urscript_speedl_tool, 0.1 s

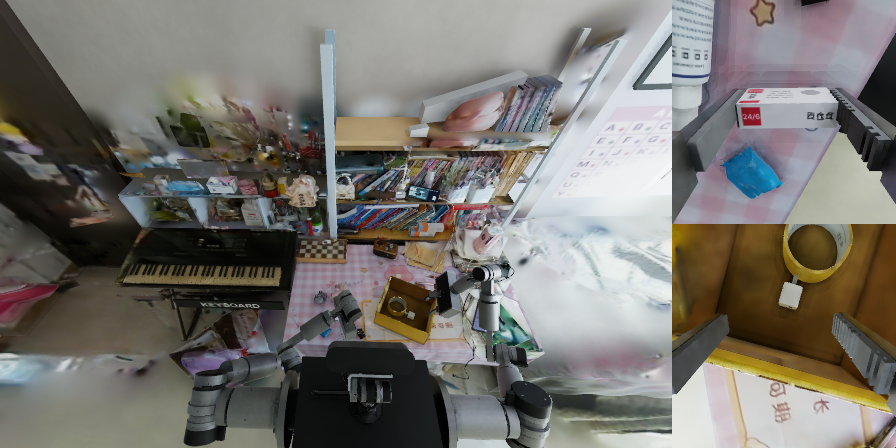R 370 1055 525, -35 93 9, 16 -3 99, 66. L 16 1165 472, 0 100 0, 31 0 -95, 53. Camera 1203, -1 72 70, 100 2 0

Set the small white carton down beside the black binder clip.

speedl(in_tool([0.000, 0.000, 0.000, 0.00, 0.00, 0.00]), a=5) # right
rq_move(73) # right
speedl(in_tool([0.001, 0.000, 0.014, 0.00, 0.00, 0.00]), a=5) # left
rq_move(156) # left
